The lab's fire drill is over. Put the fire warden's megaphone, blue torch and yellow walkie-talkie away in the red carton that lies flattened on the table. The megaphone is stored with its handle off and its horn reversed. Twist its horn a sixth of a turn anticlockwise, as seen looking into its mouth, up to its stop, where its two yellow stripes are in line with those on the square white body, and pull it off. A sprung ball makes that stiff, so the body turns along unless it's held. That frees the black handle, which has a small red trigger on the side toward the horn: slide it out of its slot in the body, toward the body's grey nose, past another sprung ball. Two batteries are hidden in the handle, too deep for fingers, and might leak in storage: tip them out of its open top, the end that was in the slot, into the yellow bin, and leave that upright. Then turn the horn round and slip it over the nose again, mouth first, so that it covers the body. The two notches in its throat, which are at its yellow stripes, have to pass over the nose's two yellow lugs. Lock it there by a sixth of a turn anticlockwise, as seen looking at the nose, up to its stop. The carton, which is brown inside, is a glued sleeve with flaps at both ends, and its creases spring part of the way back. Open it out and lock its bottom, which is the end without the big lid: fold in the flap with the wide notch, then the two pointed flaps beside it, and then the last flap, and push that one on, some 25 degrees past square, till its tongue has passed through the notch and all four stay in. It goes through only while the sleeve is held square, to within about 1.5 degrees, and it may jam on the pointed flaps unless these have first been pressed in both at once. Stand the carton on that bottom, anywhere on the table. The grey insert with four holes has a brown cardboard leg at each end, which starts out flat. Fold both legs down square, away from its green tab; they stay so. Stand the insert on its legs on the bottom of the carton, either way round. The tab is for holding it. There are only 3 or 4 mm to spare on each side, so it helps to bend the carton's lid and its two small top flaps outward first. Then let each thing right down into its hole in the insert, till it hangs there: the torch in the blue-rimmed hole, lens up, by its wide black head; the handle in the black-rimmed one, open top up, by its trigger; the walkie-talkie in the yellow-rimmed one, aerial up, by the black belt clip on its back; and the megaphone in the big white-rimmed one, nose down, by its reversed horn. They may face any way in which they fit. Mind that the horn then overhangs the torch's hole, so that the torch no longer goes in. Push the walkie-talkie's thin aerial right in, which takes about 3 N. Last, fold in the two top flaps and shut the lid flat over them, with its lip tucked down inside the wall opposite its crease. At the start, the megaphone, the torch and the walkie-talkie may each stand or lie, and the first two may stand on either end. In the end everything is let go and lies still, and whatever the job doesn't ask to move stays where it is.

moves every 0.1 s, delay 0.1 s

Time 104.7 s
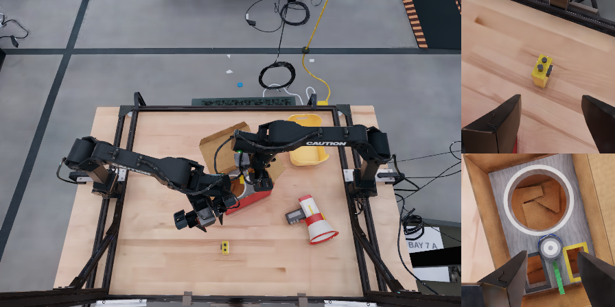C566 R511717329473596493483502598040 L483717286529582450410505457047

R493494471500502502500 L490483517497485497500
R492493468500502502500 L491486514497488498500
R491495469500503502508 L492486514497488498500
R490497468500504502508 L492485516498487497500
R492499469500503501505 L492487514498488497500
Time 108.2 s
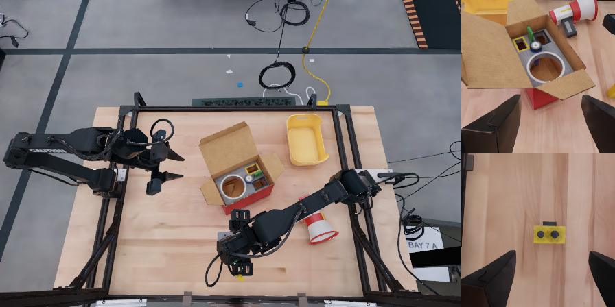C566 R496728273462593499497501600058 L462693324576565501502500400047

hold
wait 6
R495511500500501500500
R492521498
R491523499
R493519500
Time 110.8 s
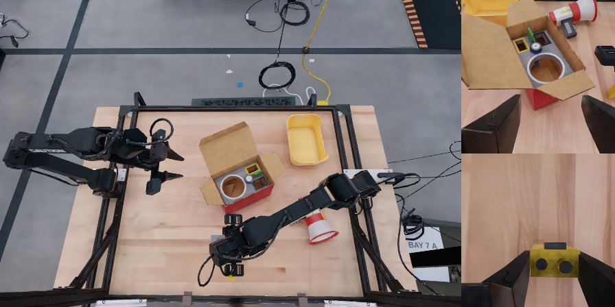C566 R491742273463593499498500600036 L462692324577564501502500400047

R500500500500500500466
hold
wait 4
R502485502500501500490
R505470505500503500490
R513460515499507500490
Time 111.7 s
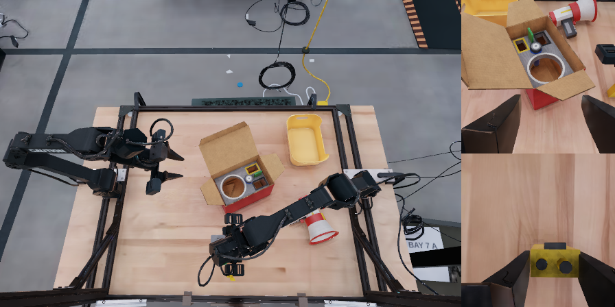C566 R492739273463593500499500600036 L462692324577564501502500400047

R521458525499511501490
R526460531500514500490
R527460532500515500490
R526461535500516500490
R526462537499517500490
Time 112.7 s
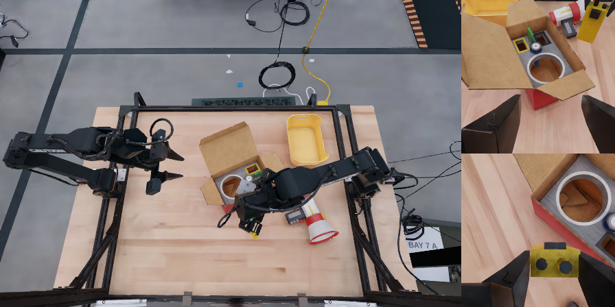C566 R511705302467593516544500590036 L462692324577564501502500400048

R510489526500513500490
R510490526500513500490
R510489531500515500490
R508492526500513500490
R506497527500515501490
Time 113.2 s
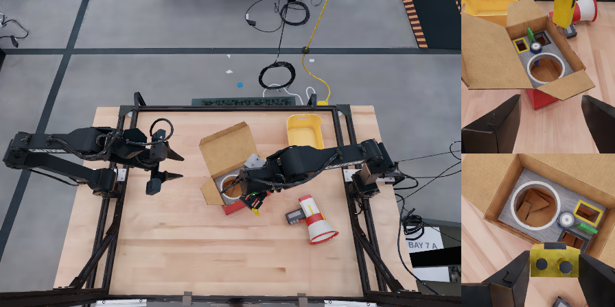C566 R516700317472593524565500576036 L462692324577564501502500400047

R505502532500517501490
R503503525500512500490
R500507523500512500490
R498512526500514500490
R498513524500513500490
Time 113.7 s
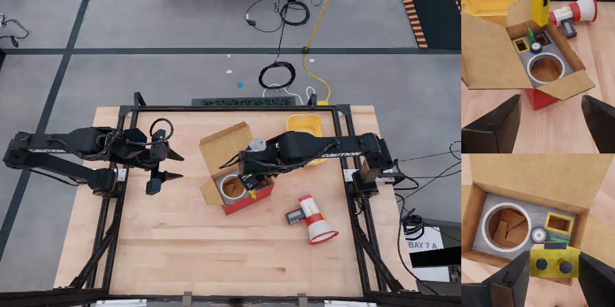C566 R518702329478593529580500560036 L462692324577564501502500400047

R497513519500510500490
R496514515500509500490
R496514516500509501490
R497510511500506501490
R499509506
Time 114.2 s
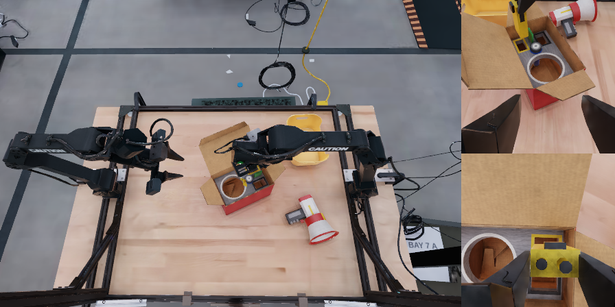C566 R516709339483593533590501544036 L462692324577564501502500400047

R499509502
R499510501
R499507501500501500490
R500506501
R500505501
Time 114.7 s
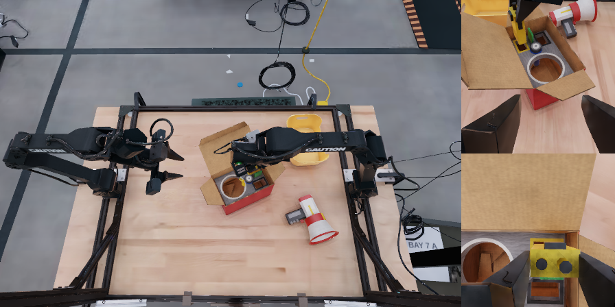C566 R516713340484593533590501543036 L462692324577564501502500400047

R499505501
R499504501
R500504501
R500503500
hold
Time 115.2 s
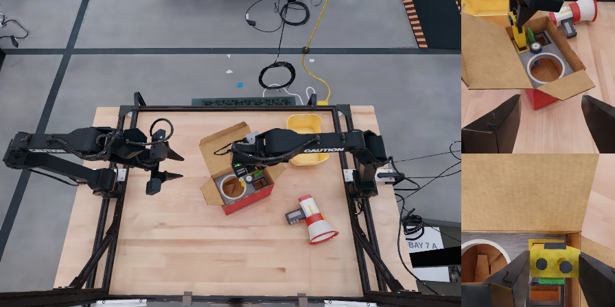C566 R516716340484593533591500542036 L462692324577564501502500400048

hold
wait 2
R499501499501501501490
R499503498503501501490
R499506499
R500506500
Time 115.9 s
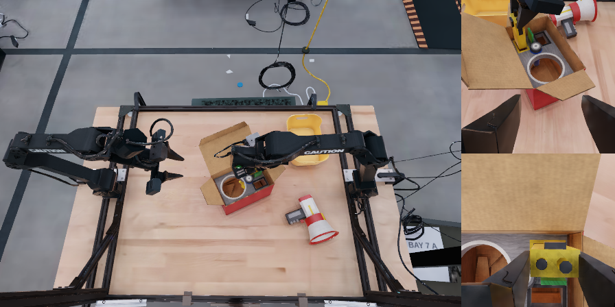C566 R515717339483592535591500542036 L462692324577564501502500400048

R500505501
R500505500
R500504500
R500505500
R500503501
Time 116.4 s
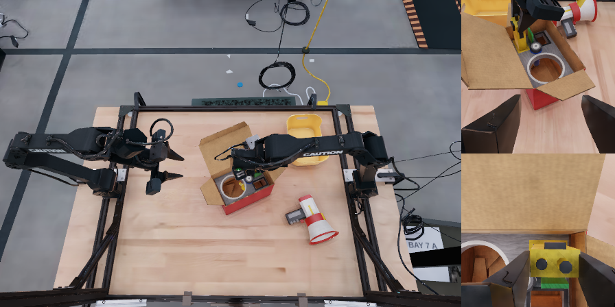C566 R515719339483592536591500542036 L462692324577564501502500400048

hold
hold
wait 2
R499511500
R499518500
R499517500
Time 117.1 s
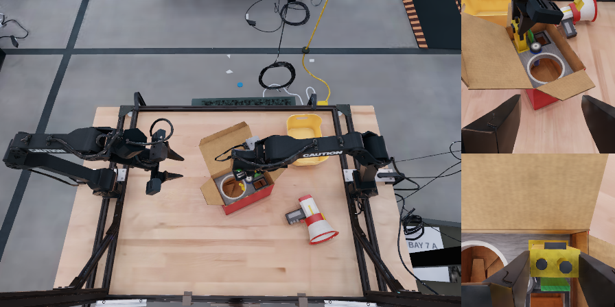C566 R515722340483592536591500542036 L462692324577564501502500400048

R499513500
R500513500
R500513500
R500510500
R499507500
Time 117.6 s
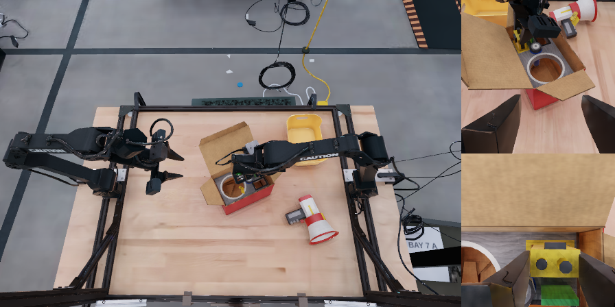C566 R515729340483592536591500542036 L462692324577564501502500400048

R500506500
R500505500
R500506500
R500506500
R500505500
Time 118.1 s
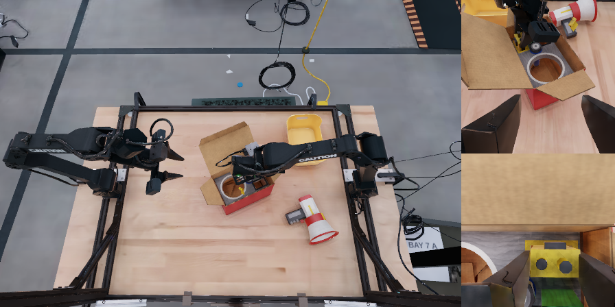C566 R515731340483592536591500542036 L462692324577564501502500400048

R500503500
R500502500
hold
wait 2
R499500500500500500514
R498500499500501500511
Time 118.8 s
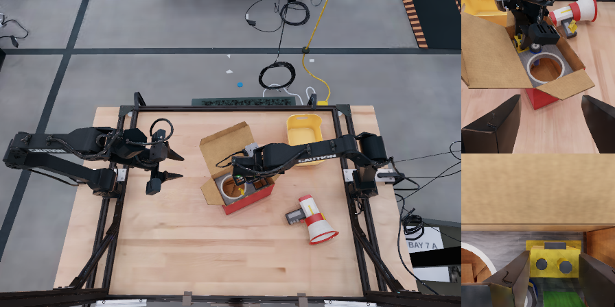C566 R515733340483592536591500542036 L462692324577564501502500400048

R498500499500500500509
hold
R501480500
R502459500
R508454496497501500500
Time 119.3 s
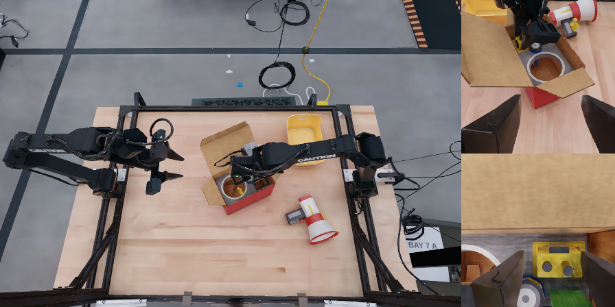C566 R514728339483592536591501541045 L462692324577564501502500400048

R513462493494501499500
R523468485489500499506
R531470480485501499506
R533477478484501499509
R531484479484501500506
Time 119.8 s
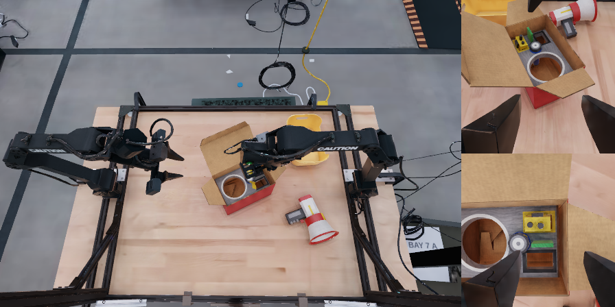C566 R524710333485597521592505540051 L462692324577564501502500400048

R525491483488501500500
R525497483487501499505
R528503481486501499505
R522504484489500499500
R522506485489501499505
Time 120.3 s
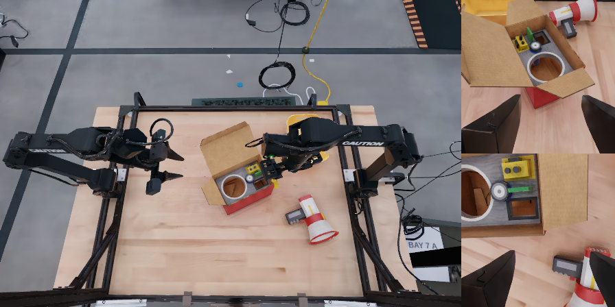C566 R538707325486599499593513535060 L462692324577564501502500400048

R525509482487501499505
R524509483487501499500
R523511484488501500506
R525514483487501500505
R523515483488501499500
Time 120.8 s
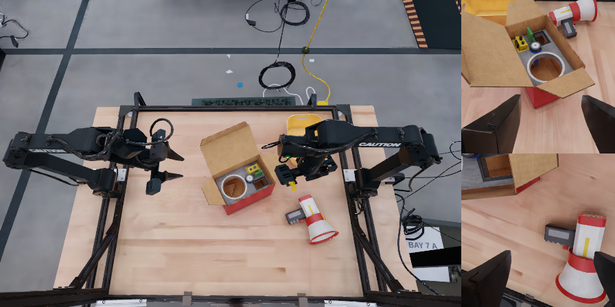C566 R550711317487597479594519530068 L462692324577564501502500400048

R521518484489501499505
R521523485489501499500
R521524485489501499500
R520526486489500500500
R518527487490500500500
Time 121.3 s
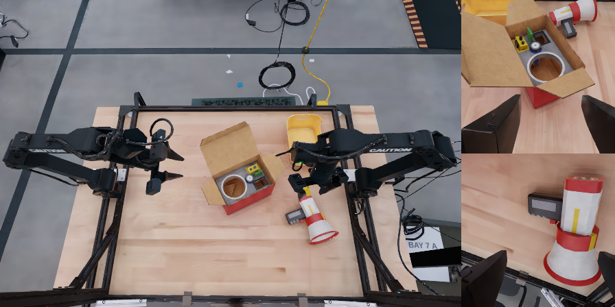C566 R561721309488591461594522524073 L462692324577564501502500400048

R516526489491501500500
R510516493495501500500
R508513494496500500507
R508513494496500500507
R508513494495500499500
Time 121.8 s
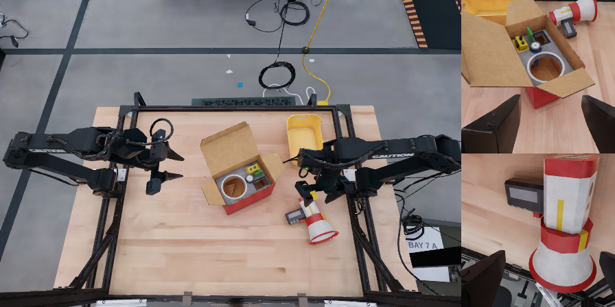C566 R568731305488587451595525520077 L462692324577564501502500400048

R506511496496501499500
R505508496
R505507497498500500500
R504506497
R503505498498500500500
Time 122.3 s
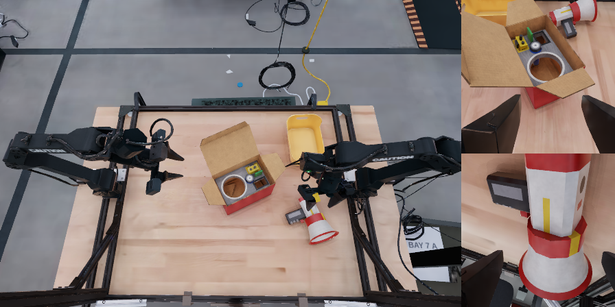C566 R570736303488584447595525518079 L462692324577564501502500400048

R502504498
R502504498
R502504498498500500500
R502503498
hold
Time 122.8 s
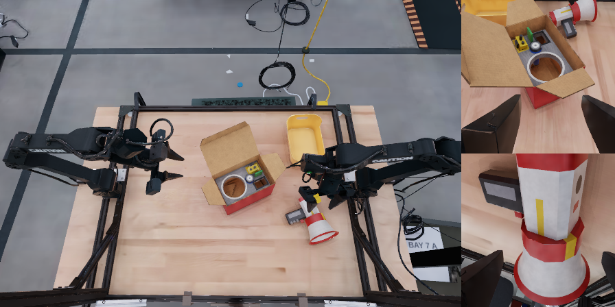C566 R572738303488583445595526518079 L462692324577564501502500400048

hold
hold
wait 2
R499511493500499501500
R498519487500498501500
R497520486
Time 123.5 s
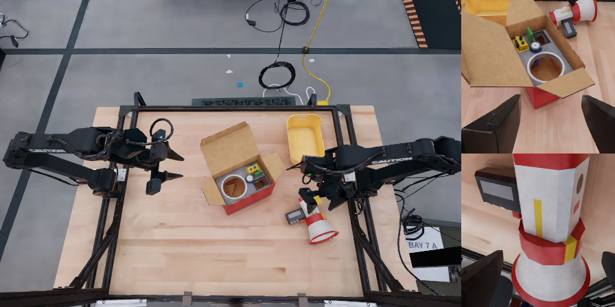C566 R572740301488582445595527519079 L462692324577564501502500400048

R497516489501498501500
R499511493
R500509495
R499508495
R499508495
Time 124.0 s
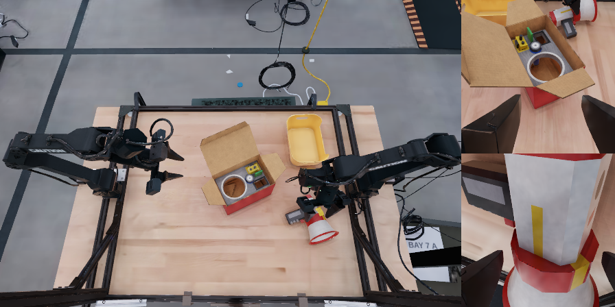C566 R571747296488583445594527521079 L462692324577564501502500400048

R499507496
R499506497
R499505497
R499504497
R500504497
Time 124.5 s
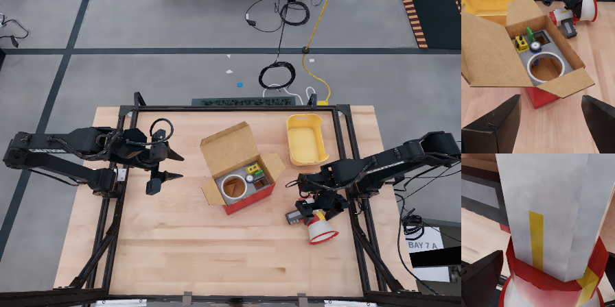C566 R570750294488583445594527521079 L462692324577564501502500400048

R499504497
R500503498
R500501500500500500460
R500500500499500500460
R500501500500500500460
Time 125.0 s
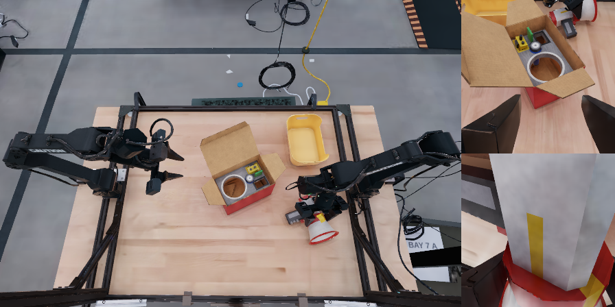C566 R570751294488583445594527521067 L462692324577564501502500400048

R500500500500500500460
R501501500500500499460
R500501500500500500460
hold
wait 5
R498485501501499501490 L509496498499505496500
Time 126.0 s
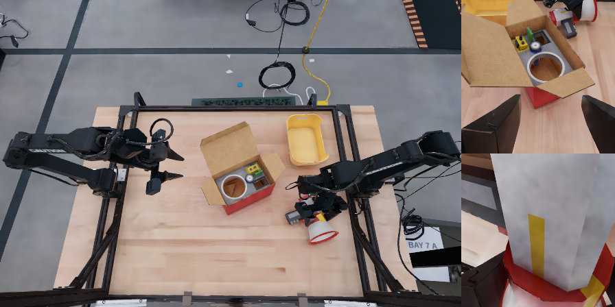C566 R570751293488582445594528521067 L462692324577564501502500400048

R496470502502498502490 L518493498498509492500
R495472501501498502490 L516494497498509493500
R490474502502496504490 L514495497499507494509
R484471503504494507490 L515495497499507494509
R481466503505493508490 L516495497498509493505
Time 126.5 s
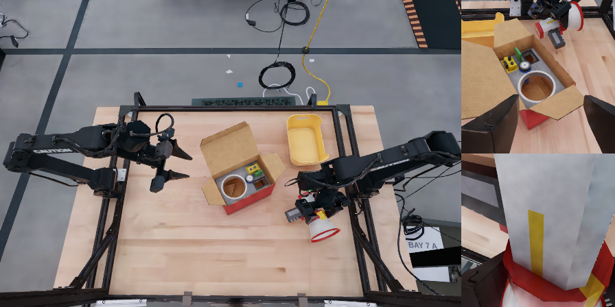C566 R567740294488584447592529526067 L468689323582556490490497401053

R480467504506492508490 L516494497498509492505
R479467504506492509490 L517494497498509492505
R479468505506492509490 L517494497498509493500
R479469505506492509490 L517495497498509493505
R478469505507491509490 L518494497498509492505
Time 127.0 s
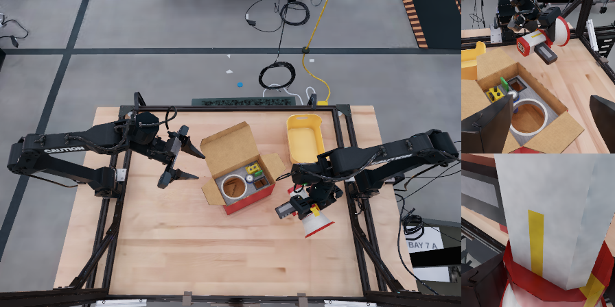C566 R557725296483587454583538541067 L477686321586544475475496403061

R479473504506492509490 L516494498498508493500
R478474505506491510490 L517494497498509492505
R475474505507491510490 L520493497498511491500
R480480504506493508490 L515494498499508493500
R480481504506492509490 L515494497499508493505
